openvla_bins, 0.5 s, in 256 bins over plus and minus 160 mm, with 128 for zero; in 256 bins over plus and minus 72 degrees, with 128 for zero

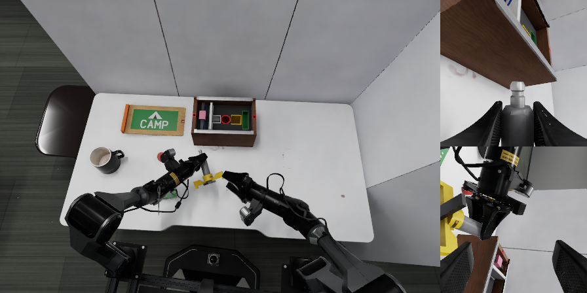R 27 107 773, -84 -36 41, -16 -56 -81, 68. L -67 41 913, 66 -48 57, 48 -31 -82, 25. Camera 996, 0 -38 -93

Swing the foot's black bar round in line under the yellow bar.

141 117 135 86 119 171 228 157 123 137 130 137 121 1
